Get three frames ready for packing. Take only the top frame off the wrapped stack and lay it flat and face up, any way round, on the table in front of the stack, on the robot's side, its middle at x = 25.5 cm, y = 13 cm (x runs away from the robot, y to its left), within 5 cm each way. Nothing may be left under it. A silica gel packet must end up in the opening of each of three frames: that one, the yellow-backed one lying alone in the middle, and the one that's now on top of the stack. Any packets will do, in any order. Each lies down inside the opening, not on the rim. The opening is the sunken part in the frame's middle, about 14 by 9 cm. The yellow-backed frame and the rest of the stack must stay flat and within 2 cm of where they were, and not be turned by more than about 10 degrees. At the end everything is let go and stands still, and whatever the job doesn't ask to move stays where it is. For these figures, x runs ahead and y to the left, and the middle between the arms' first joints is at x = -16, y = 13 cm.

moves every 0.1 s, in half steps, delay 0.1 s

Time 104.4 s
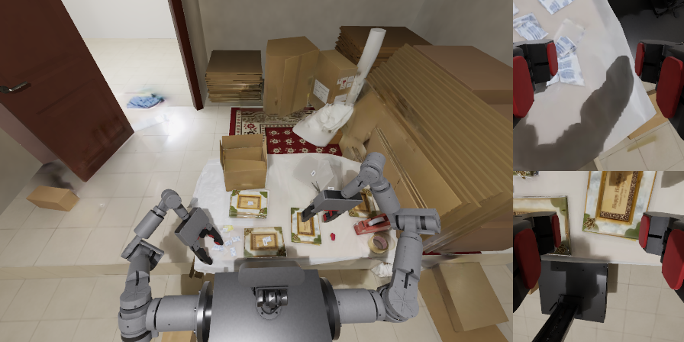C551 R582756376484598513599515504106e645694342 L443813353539587469456488411106e368737329

L472502506499500501500
L470500507500496500500
L472502506
L477502503499492501500
L479500502499488501500
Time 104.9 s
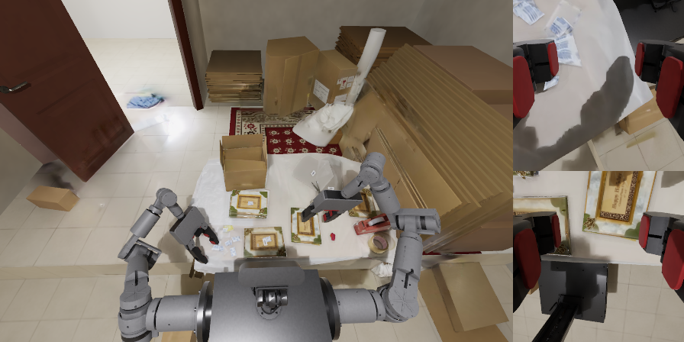C551 R582756376484598513599515504106e645694342 L436813354539587469457487410106e366735328

L479502502500488500500
L479502502500490500500
L482502502499492501500
L483502500499492501500
L489502500500494500500
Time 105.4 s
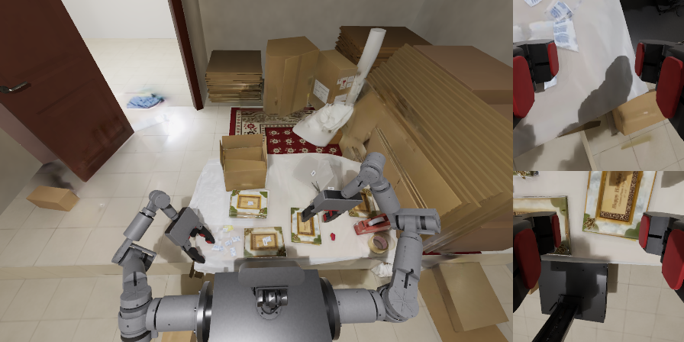C551 R582756376484598513599515504106e645694342 L431813355542587472465487407106e361735324

L490502502500494500500
L489500500499494501500
L489500500499494501500
L489502500499494501500
L490502499500494500500
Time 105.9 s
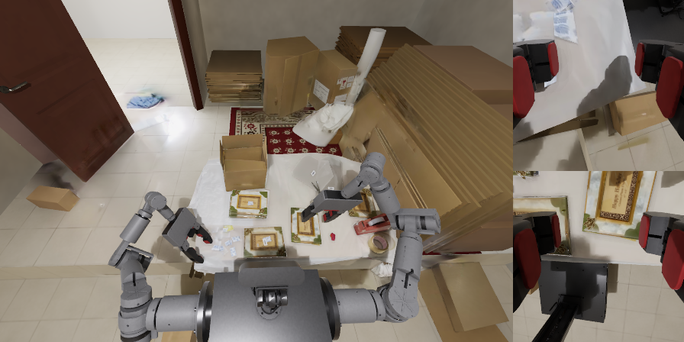C551 R582756376484598513599515504106e645694342 L429813355543587474469487406106e359735322

L492502500
L492502500499496501500
L493500499
L493500499500496500500
L494502500
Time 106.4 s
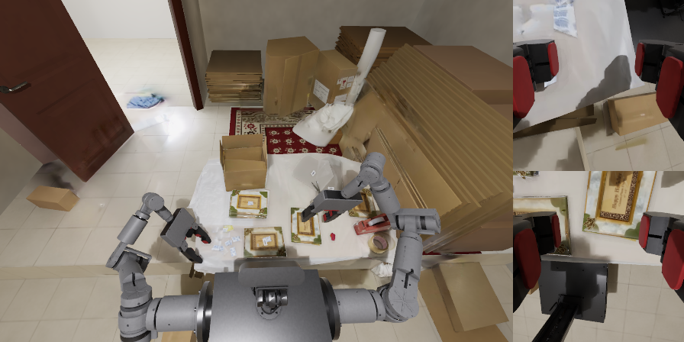C551 R582756376484598513599515504106e645694342 L427813355544587475472487405106e357735320

L494502500499496501500
L494500500
L494500500500496500500
L494502500
L494502500
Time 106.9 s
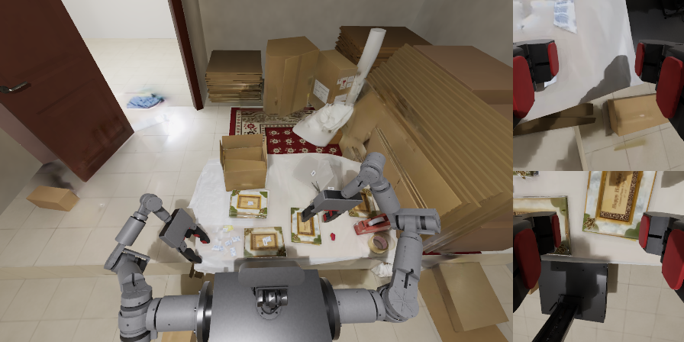C551 R582756376484598513599515504106e645694342 L425813355544586476474487404106e356736319

L494502500499496501500
L494502500
L494500500
L494500500500496500500
L494502500
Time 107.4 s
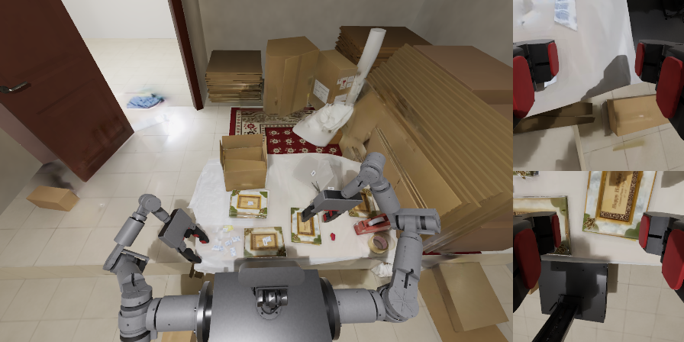C551 R582756376484598513599515504106e645694342 L424813355545586477476487404106e355736318

hold
hold
hold
L500500500
hold
hold
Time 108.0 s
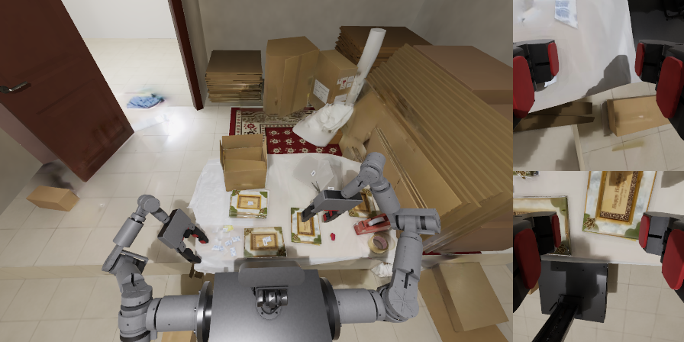C551 R582756376484598513599515504106e645694342 L424814355545586478477487404106e354736317

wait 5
L487500502
L476500502
L470500502
L476500502
L497500500
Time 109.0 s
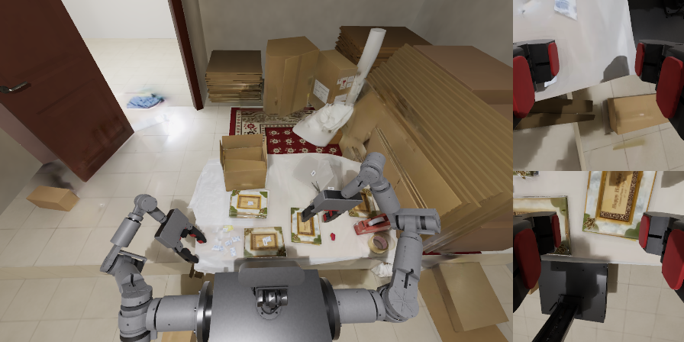C551 R582756376484598513599515504106e645694342 L420813356545586478476487404106e353735316

L516500498
L516480498
L510462498
L493432501
L477408503
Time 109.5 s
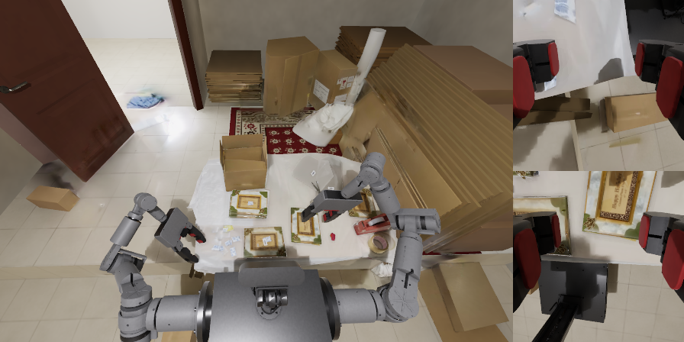C551 R582756376484598513599515504106e645694342 L420808355544587477478486404106e353733317

L487442502
L497484500
hold
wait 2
L503500500499498499500e499502499
L504502501496490499500e499502496
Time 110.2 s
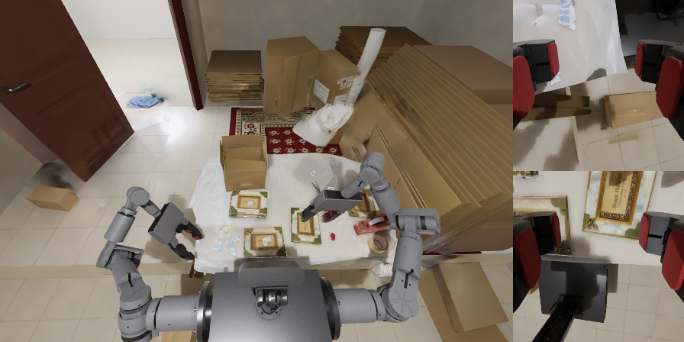C551 R582756376484598513599515504106e645694342 L418799355544587477478486403106e352727319

L504504504490478499500e494504492
L506508506483466497500e493504487
L507510507477456497500e490506485
L506510511473450499500e489506483
L504510516469444497500e488506480
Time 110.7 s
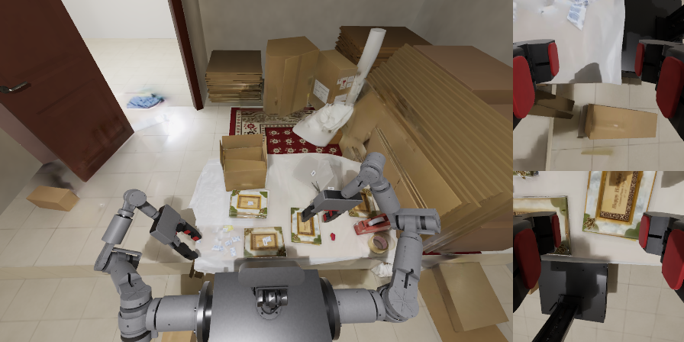C551 R582756376484598513599515504106e645694342 L419801356551583479506472404106e350729316

L502510518467440496500e486506475
L496512521465436496500e484506473
L493514524463436498500e486506475
L488514527463438498500e487504476
L483512528465440496500e487504476
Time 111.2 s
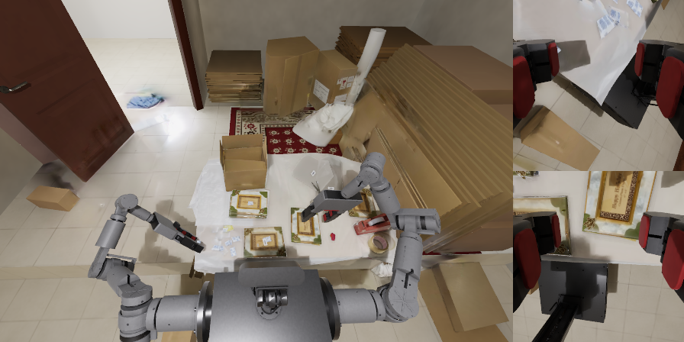C551 R582756376484598513599515504106e645694342 L418804362564576486553444436106e347730310

L482512530466444495500e487502476
L482512527469448495500e490502479
L482510524473454496500e490502479
L482508519479464496500e493500485
L485506516483474497500e496500490
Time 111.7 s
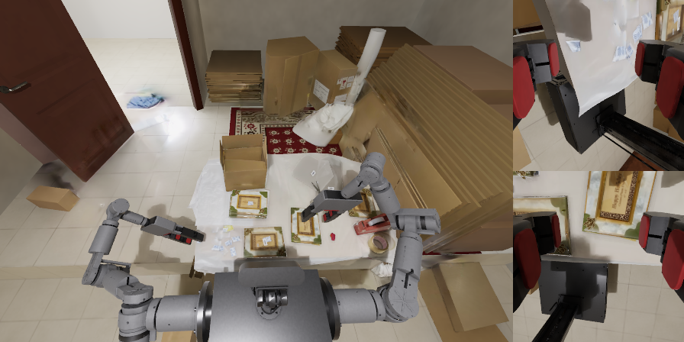C551 R582756376484598513599515504106e645694342 L414807369570571498570430485106e344731305

L492504509490484499500e497498497
L497502503497494500500e499500496
hold
hold
hold
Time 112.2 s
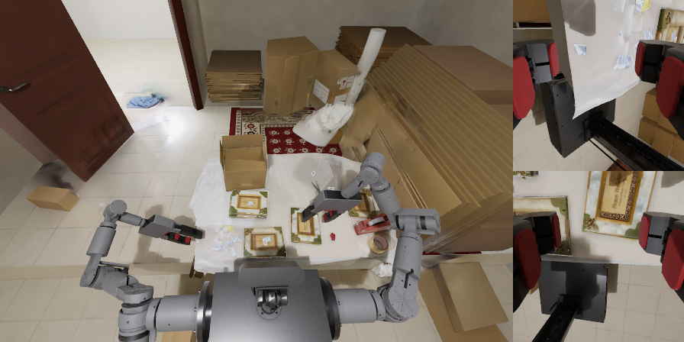C551 R582756376484598513599515504106e645694342 L412807371571571500571429496106e343731303

hold
L501512501
L503524503
L503526503
L504526501500500497500
L503516503
L503518503
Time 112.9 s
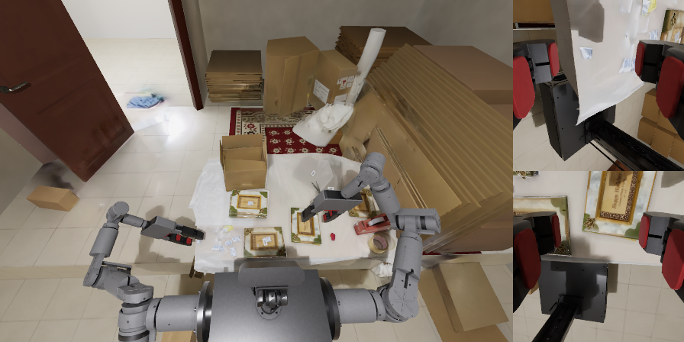C551 R582756376484598513599515504106e645694342 L413812372571570501570429496106e344733304

L504524501
L504526501
L504528501
L503516503
L504516501
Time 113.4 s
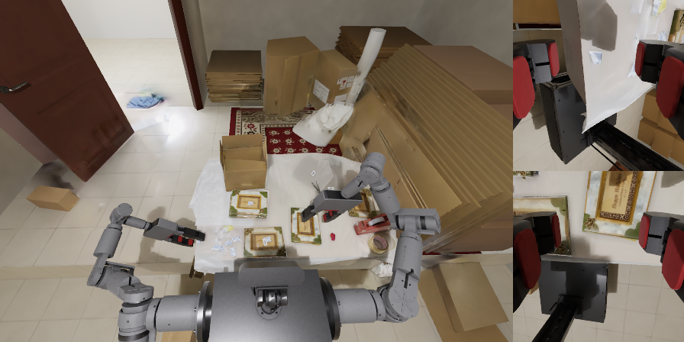C551 R582756376484598513599515504106e645694342 L414818372572570501570428496106e346735305

L506524500
L503516500
L500506500499500501460
L500500500500500500460
L500500500500500500460
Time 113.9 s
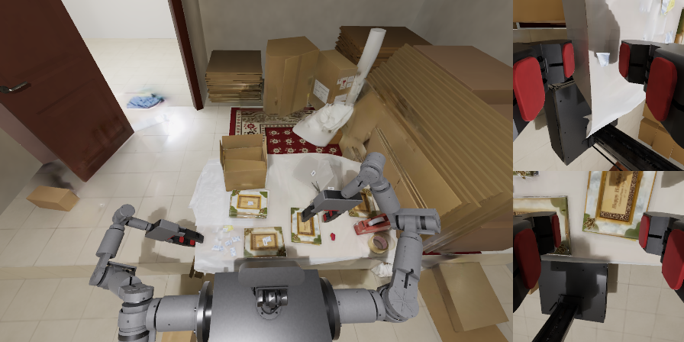C551 R582756376484598513599515504106e645694342 L415822372572570500570429497059e347737305

L501500499500500500460
L500500500500500500491
L500500500500500500485
hold
hold
